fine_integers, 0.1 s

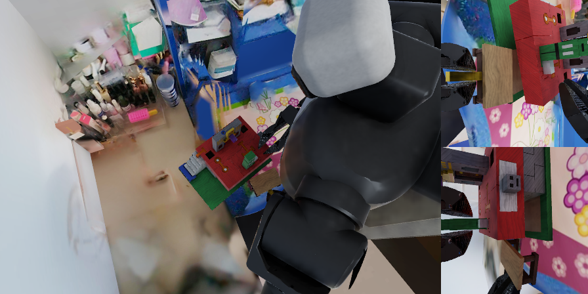R 146 -34 134, 30 81 -50, -94 35 1, 19. L 49 58 32, 68 -45 -57, -55 -83 0, 14. Camera 111 304 1000, 17 -30 -94, -86 -51 0
14619,-3359,13450,-12368,17923,7242,1934,4897,5839,3216,24609,-7475,12854,1401

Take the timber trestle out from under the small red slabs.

14619,-3359,13450,-12386,17941,7229,1925,4699,5825,3292,24579,-7465,12842,0
